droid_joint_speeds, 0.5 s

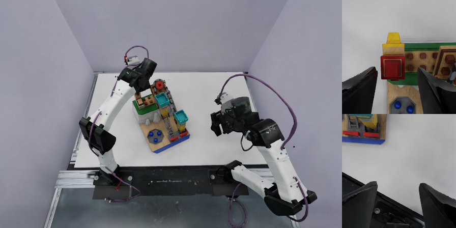R joints 26 53 76 -70 -3 -2, 175 -210 278, 61 34 -72, 49 -87 0, 56. L joints -29 105 115 -69 -39 -44, 393 175 269, 66 35 -67, 44 -90 -3, 57. Camera -173 14 950, 51 -2 -86, -1 -100 1

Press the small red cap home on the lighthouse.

[0.00, 0.00, 0.00, 0.00, 0.00, 0.00, 0.38, 0.01, -0.03, -0.10, 0.08, 0.00, 0.01, 0.38]
